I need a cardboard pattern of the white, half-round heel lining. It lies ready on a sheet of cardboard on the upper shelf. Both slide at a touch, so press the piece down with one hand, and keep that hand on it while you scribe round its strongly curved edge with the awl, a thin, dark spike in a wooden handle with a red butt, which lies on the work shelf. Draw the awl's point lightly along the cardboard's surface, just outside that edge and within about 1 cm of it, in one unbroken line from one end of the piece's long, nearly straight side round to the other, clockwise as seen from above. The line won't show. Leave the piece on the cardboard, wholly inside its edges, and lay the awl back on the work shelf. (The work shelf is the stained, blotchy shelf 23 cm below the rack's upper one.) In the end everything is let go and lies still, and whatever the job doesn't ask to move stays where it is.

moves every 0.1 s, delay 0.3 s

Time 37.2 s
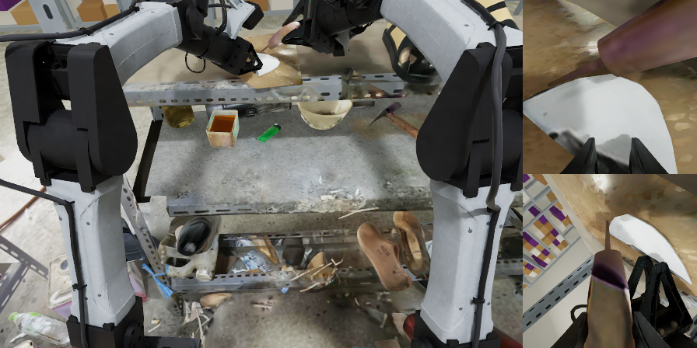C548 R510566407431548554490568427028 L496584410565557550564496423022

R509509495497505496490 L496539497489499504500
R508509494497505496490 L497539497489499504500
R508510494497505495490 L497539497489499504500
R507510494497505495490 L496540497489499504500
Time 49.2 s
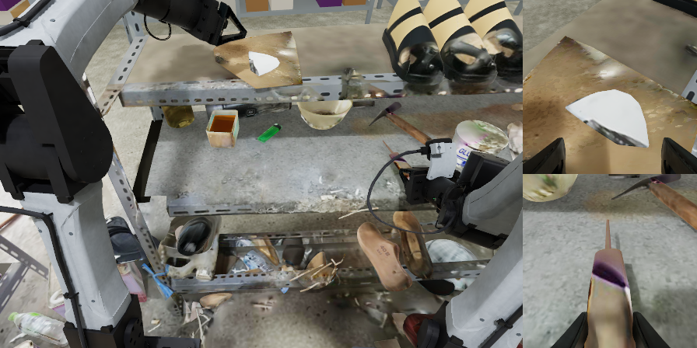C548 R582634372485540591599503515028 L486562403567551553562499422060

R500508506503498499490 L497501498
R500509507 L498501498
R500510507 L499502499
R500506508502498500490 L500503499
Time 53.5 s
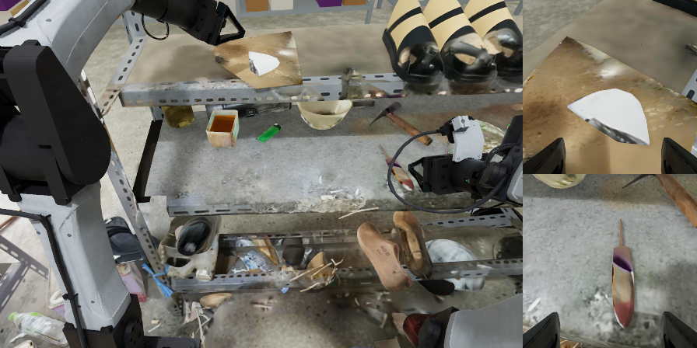C548 R582617361481558580598505519064 L485562403567551554563500422060

R508492498501503497500
R508492498501503497500
R508492498501503498500
R508492498501503498500
R506492499501502498500
R505493499501502498500
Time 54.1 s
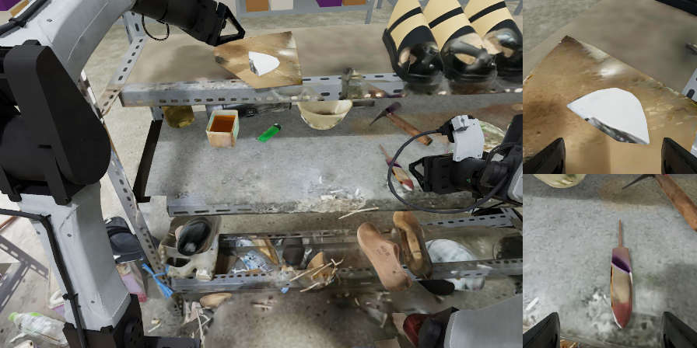C548 R582617361482558580598504520064 L485562403567551554563500422060

R505493500502502498500
R505493500502502498500
R505494500
R505494500
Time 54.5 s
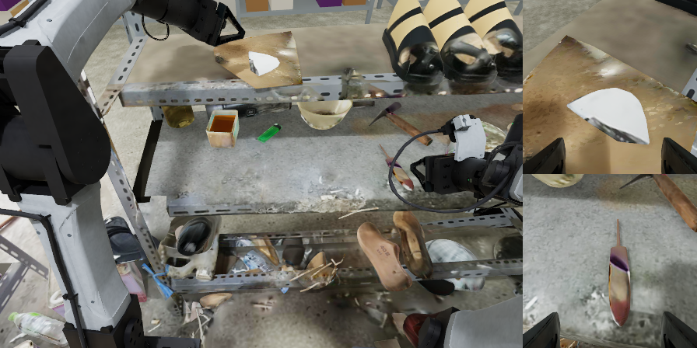C548 R583617361482558580598503519064 L485562403567551554563500422060

R505494500
R505494500
R505494500
R505495500
R503497500
R502499500
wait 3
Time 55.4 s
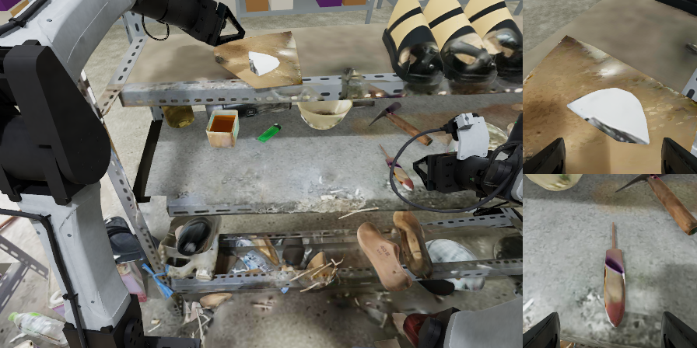C548 R584616361484557580598502518064 L485562403567551554563500422060

hold
hold
hold
hold
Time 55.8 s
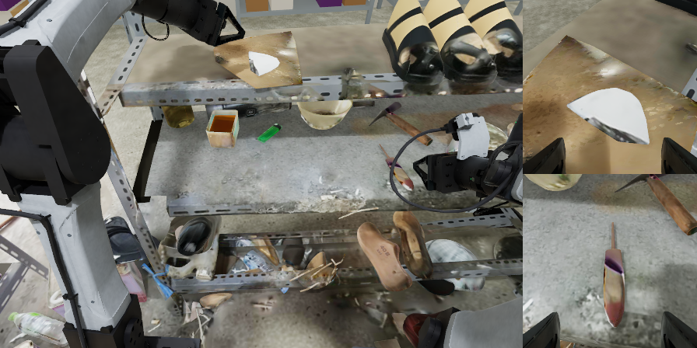C548 R584616361484557581598502518064 L485562403567551554563500422060

hold
hold
hold
hold
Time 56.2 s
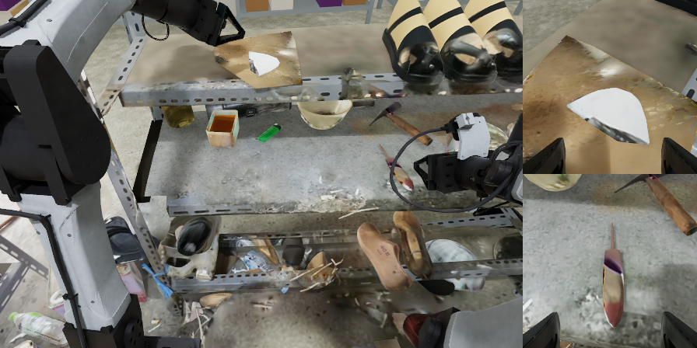C548 R584615361485557581598501518064 L485562403567551554563500422060

hold
hold
hold
hold
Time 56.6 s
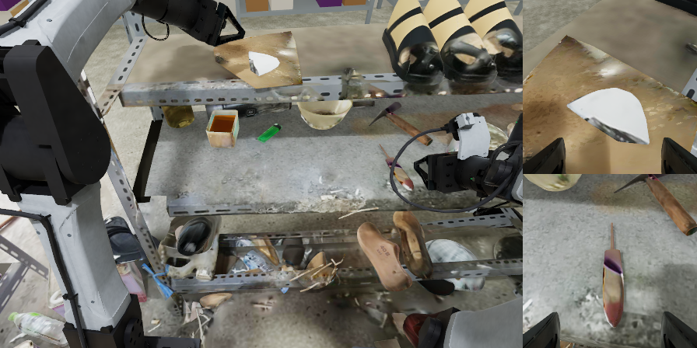C548 R584615361485557581598501518064 L485562403567551554563500422060

done
